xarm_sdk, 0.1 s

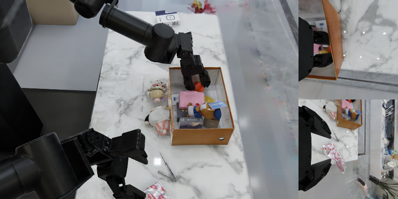R 368 -281 187, 62 0 -78, 0 -100 0, 82. L 555 181 39, 34 4 -94, 94 7 35, 29. Camera 385 -550 911, -3 60 -80, 100 5 0
right.set_servo_cartesian([367.7, -281.4, 187.2, 179.9, -38.4, 0.0])
right.set_gripper_position(846)
left.set_servo_cartesian([555.5, 180.5, 39.3, 159.8, -0.6, 94.5])
left.set_gripper_position(302)

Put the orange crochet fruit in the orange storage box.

right.set_servo_cartesian([367.6, -281.3, 187.1, 179.9, -38.4, 0.0])
right.set_gripper_position(850)
left.set_servo_cartesian([557.3, 178.2, 29.6, 160.2, -0.3, 94.0])
left.set_gripper_position(484)
